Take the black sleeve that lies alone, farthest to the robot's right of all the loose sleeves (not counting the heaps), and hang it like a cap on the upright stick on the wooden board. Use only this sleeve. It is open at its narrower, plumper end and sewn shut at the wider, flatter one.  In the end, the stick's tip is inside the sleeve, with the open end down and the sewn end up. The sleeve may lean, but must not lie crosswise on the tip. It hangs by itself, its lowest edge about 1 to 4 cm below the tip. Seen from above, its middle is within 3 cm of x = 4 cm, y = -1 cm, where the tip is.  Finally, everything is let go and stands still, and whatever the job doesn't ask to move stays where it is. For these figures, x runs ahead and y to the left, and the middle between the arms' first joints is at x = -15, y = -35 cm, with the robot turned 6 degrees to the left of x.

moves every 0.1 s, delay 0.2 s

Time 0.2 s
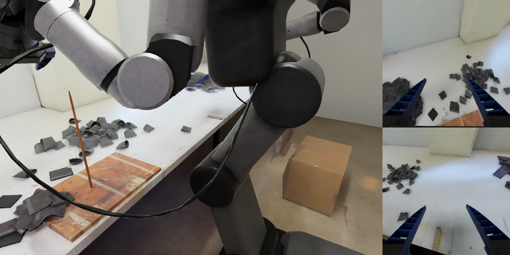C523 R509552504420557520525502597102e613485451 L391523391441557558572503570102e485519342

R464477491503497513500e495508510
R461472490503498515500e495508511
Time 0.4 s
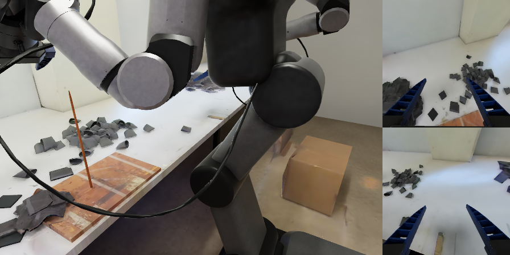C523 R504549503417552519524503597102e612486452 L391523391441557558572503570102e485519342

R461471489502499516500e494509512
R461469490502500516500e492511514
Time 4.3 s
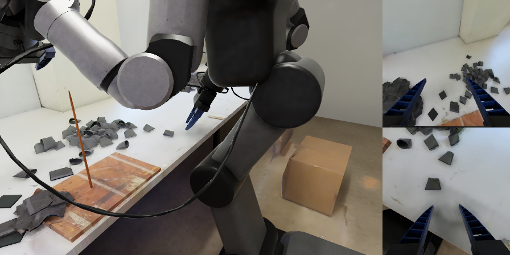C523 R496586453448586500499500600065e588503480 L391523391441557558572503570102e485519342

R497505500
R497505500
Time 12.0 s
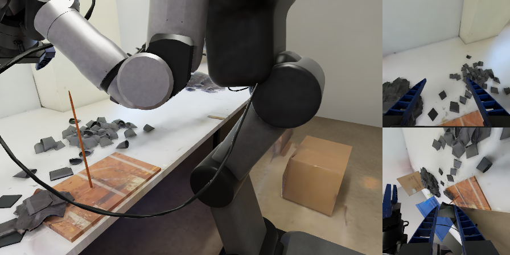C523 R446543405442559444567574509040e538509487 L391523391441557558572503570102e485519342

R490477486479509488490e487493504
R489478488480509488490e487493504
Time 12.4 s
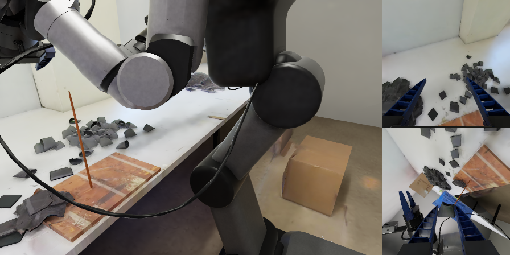C523 R441533398443550435578557476040e533506489 L391523391441557558572503570102e485519342

R492482492484506489490e490494503
R492483493486506490490e491494502
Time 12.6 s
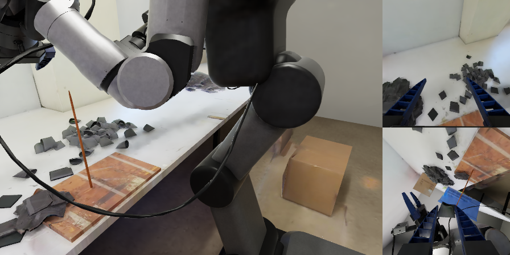C523 R440529396444546431582545464040e530505489 L391523391441557558572503570102e485519342

R494486494488505491490e492495502
R495487495490503493490e493495502
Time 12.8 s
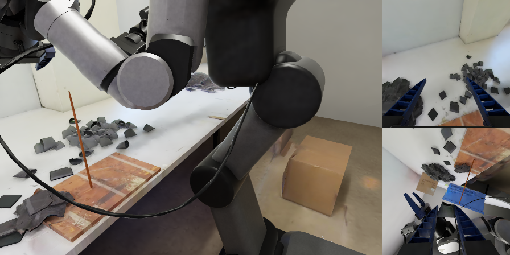C523 R438525394445543428583534456040e528503490 L391523391441557558572503570102e485519342

R496491497492503494490e495496502
R496494498494502496490e497497501
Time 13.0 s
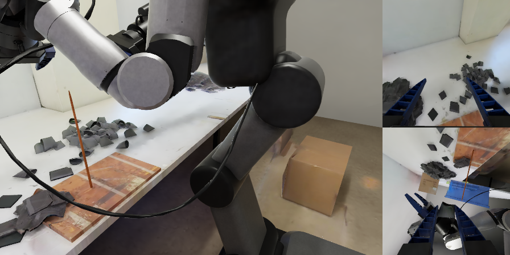C523 R437522392445540427584525451040e527502490 L391523391441557558572503570102e485519342

R498497499497501498490e498499501
Re499499500
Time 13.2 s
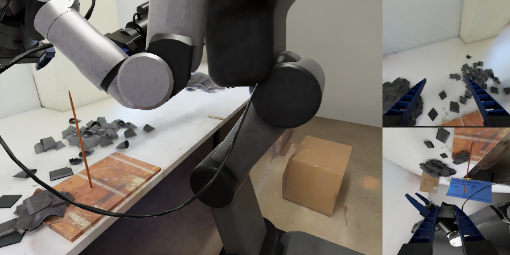C523 R436520392445538425583518448040e526502490 L391523391441557558572503570102e485519342

hold
hold
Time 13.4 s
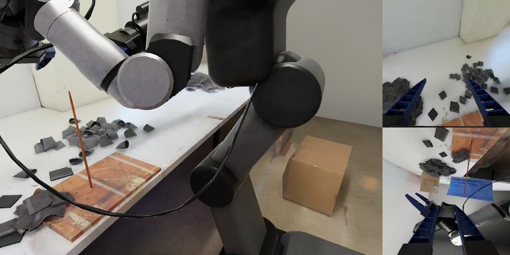C523 R436520392445537425583517447040e525501490 L391523391441557558572503570102e485519342

hold
hold
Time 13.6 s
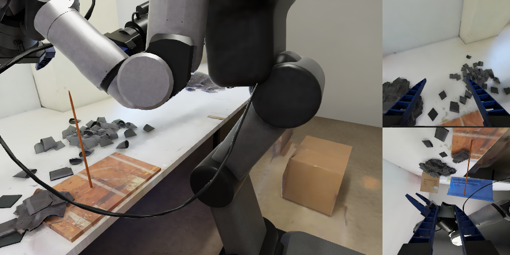C523 R436520392445538425583517447040e525501490 L391523391441557558572503570102e485519342

R500501496e498501498
R500504485e494503491
R500506471500500498490e488506482
R502507459e484508474
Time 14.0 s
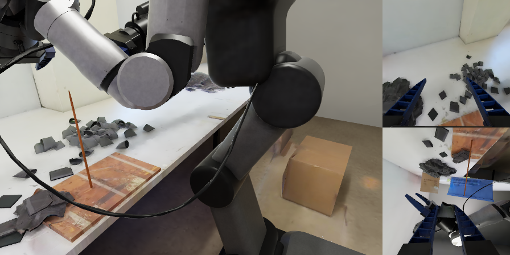C523 R436520391445538426583517447040e525502489 L391523391441557558572503570102e485519342

R503505451e483507469
R505503449e483506467
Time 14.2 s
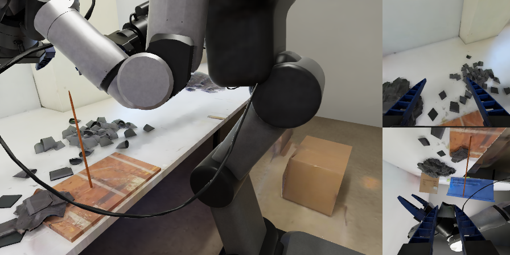C523 R436521384445538426583516446040e522503485 L391523391441557558572503570102e485519342

R506500452e485504469
R506499461500499501490e489503475
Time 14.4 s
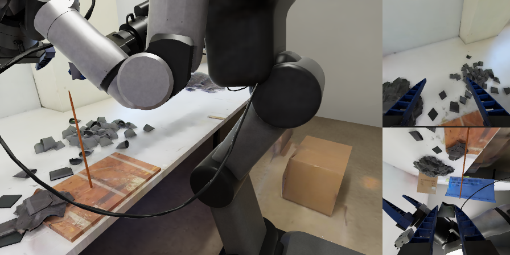C523 R436522374445538426583516446040e519504479 L391523391441557558572503570102e485519342

R505499475e494501484
R502500490e498501494
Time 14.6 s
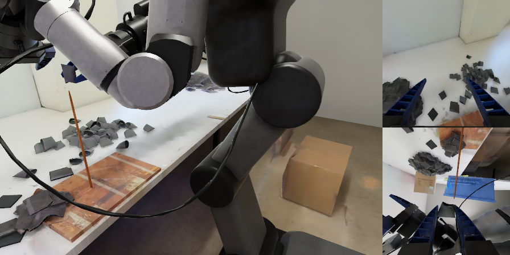C523 R437521365445538426583516447040e516505473 L391523391441557558572503570102e485519342

hold
R499502501
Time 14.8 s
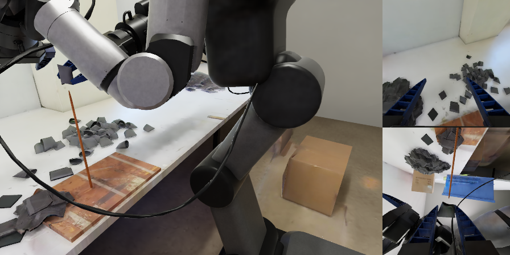C523 R438521361445537425583516447040e515505471 L391523391441557558572503570102e485519342

hold
hold
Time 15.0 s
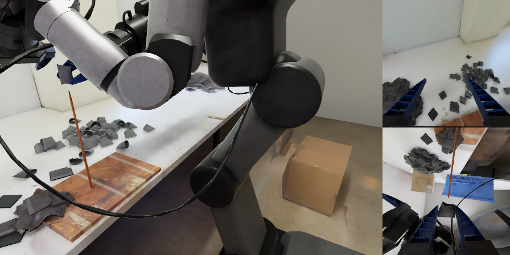C523 R438521361445537425583516447040e515505470 L391523391441557558572503570102e485519342

R500504500
R500506500
R500508500
R500508500
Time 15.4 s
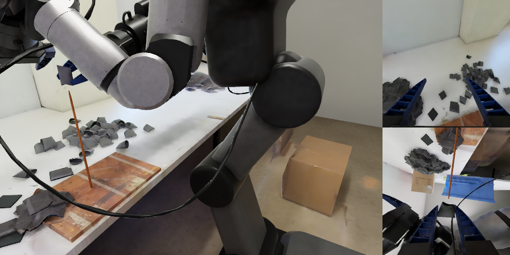C523 R438522361445538425583516447040e515505470 L391523391441557558572503570102e485519342

R500508500e497497504
R500507500e496496504
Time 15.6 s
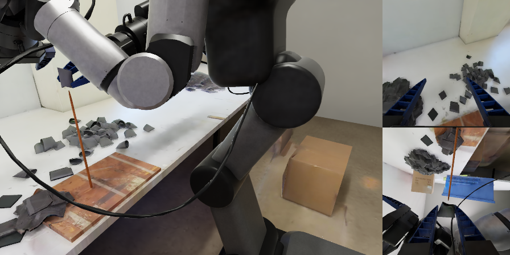C523 R438523361445537425583516447040e515506470 L391523391441557558572503570102e485519342

R500507501
R500506501
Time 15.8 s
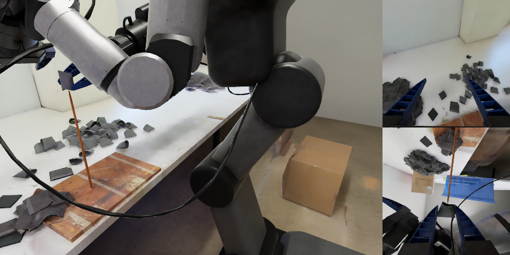C523 R438524361445537425583516447040e515505471 L391523391441557558572503570102e485519342

R500506500
R500504500
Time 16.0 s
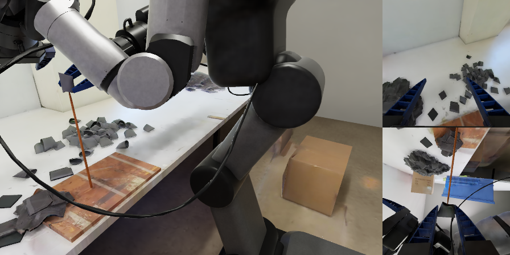C523 R438525361445537425583516447040e514505471 L391523391441557558572503570102e485519342

R500504500
R500504500e497497503
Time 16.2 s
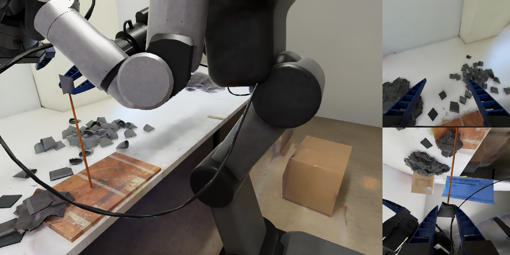C523 R438526361445538425583516447040e515505471 L391523391441557558572503570102e485519342

R501506500e496496503
R500506500
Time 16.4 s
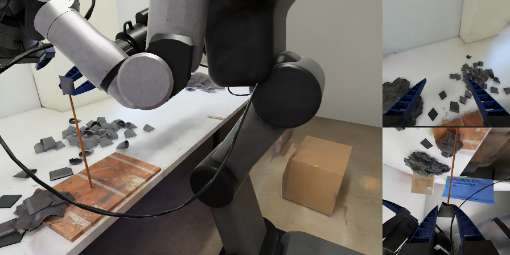C523 R438526361445537425583516447040e514505471 L391523391441557558572503570102e485519342

R500506500
R500505501
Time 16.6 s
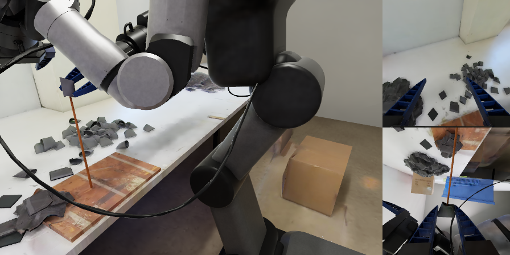C523 R438527361445537425583516447040e514504472 L391523391441557558572503570102e485519342

R500505500
R500506500
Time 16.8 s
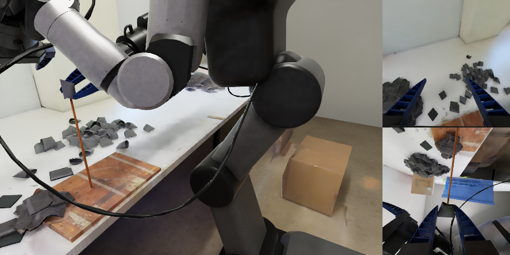C523 R438528361445538425583516447040e514504472 L391523391441557558572503570102e485519342

R500504500
hold
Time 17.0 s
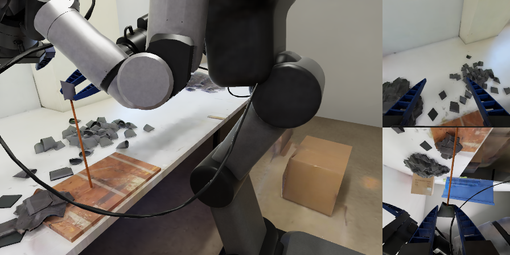C523 R438529361445538425583516447040e514504472 L391523391441557558572503570102e485519342

hold
hold
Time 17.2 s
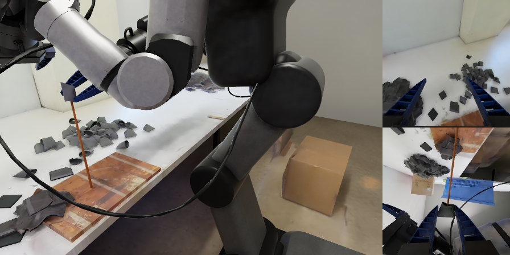C523 R438530361445538425583516447040e514504472 L391523391441557558572503570102e485519342

hold
R500501500500500500531
R500501500500500500531
R500500500500500500527
R500500500500500500508
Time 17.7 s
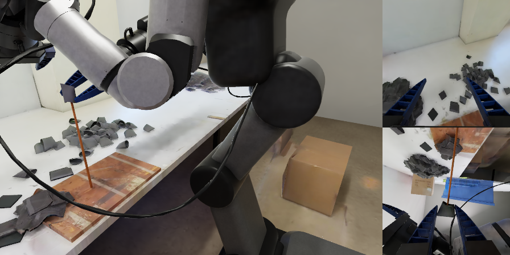C523 R438530361445538425583516447053e514504472 L391523391441557558572503570102e485519342

hold
hold
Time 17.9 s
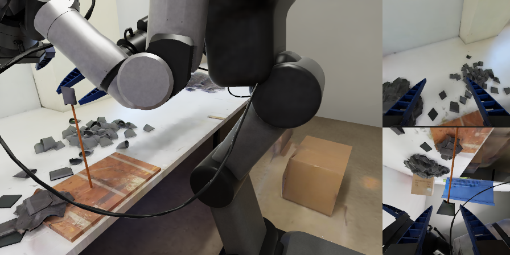C523 R438530361445538425583516447069e514504472 L391523391441557558572503570102e485519342

hold
R510485510
R519470519
R523459525
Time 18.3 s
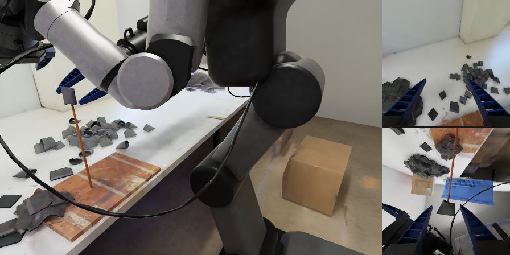C523 R439529362445538425583516447070e515504473 L391523391441557558572503570102e485519342

R525457526
R515473516
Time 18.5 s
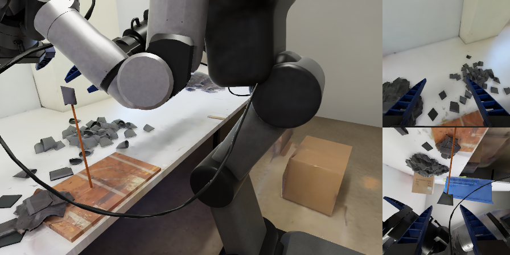C523 R443523366445538425583516447070e516504477 L391523391441557558572503570102e485519342

R505490505
hold
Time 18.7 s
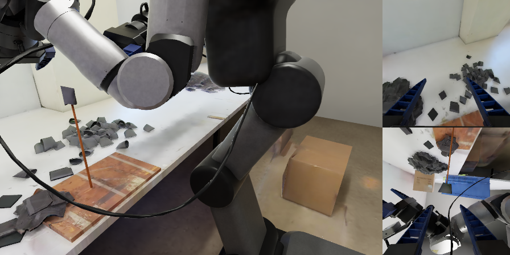C523 R447515370445538425583516447070e518502482 L391523391441557558572503570102e485519342

hold
hold
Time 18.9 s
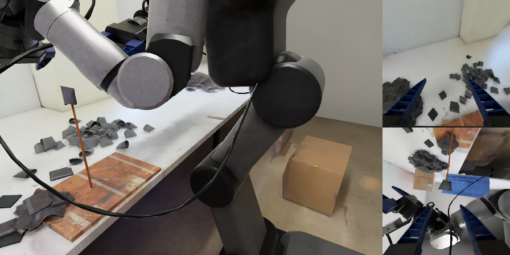C523 R448514371445538425583516447070e518502483 L391523391441557558572503570102e485519342

hold
hold
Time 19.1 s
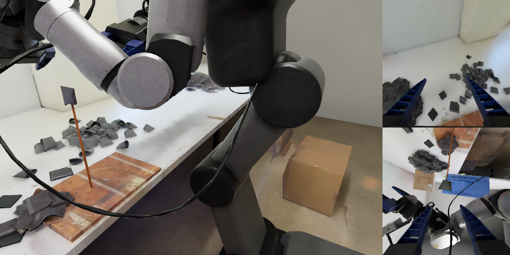C523 R448514371445538425583516447070e518502483 L391523391441557558572503570102e485519342

hold
hold
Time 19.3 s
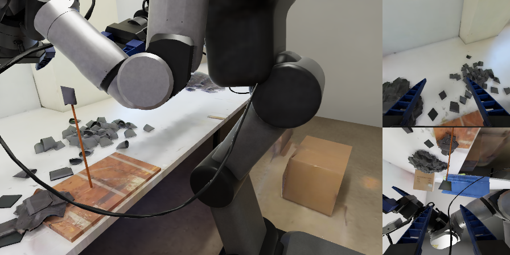C523 R448514371445538425583516447070e518502483 L391523391441557558572503570102e485519342

hold
hold
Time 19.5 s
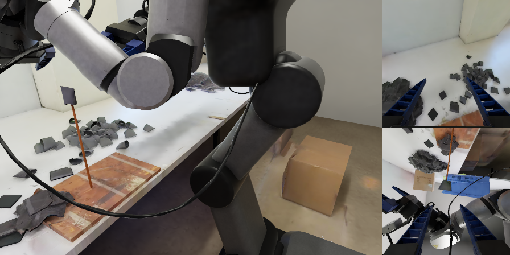C523 R448514371445538425583516447070e518502483 L391523391441557558572503570102e485519342

hold
hold
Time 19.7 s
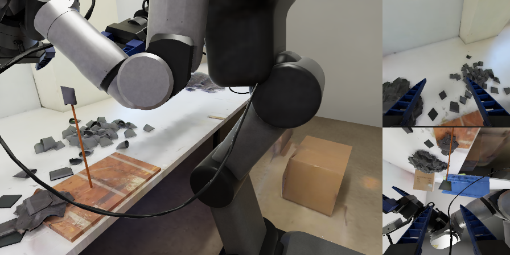C523 R448514371445538425583516447070e518502483 L391523391441557558572503570102e485519342

hold
hold
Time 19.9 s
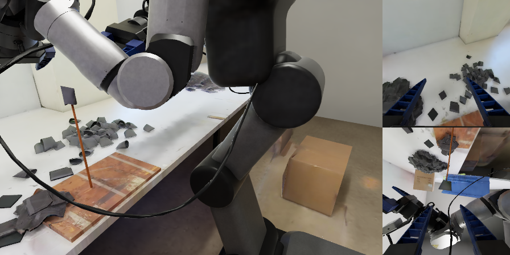C523 R448514371445538425583516447070e518502483 L391523391441557558572503570102e485519342

done
